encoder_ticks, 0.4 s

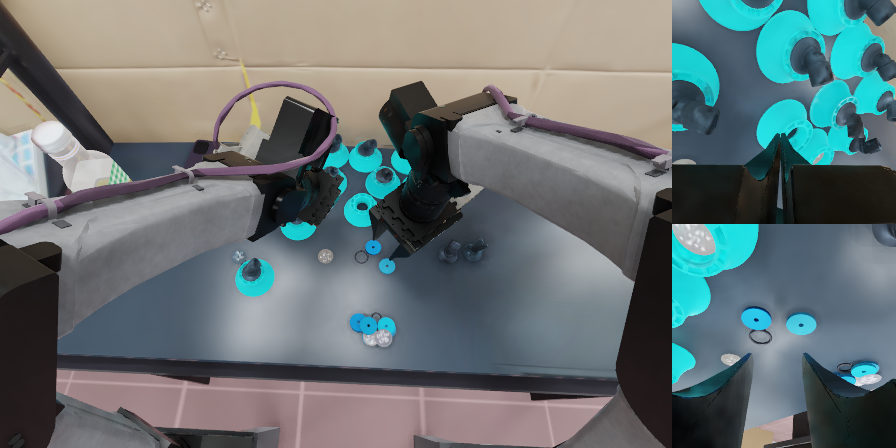R joints 24 109 75 -52 -2 75, 305 -51 53, 5 6 -100, -77 -64 -8, 36. L joints -26 100 57 -12 -11 -79, 378 43 63, 59 -8 -81, 66 -53 53, 0. Camera 71 8 578, 45 4 -89, 4 -100 -2
2321,3288,2903,1457,2029,2896,36,1753,3186,2698,1908,1926,1152,0

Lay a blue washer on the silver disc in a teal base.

2329,3310,2872,1477,2045,2904,36,1750,3164,2703,1908,1937,1151,0
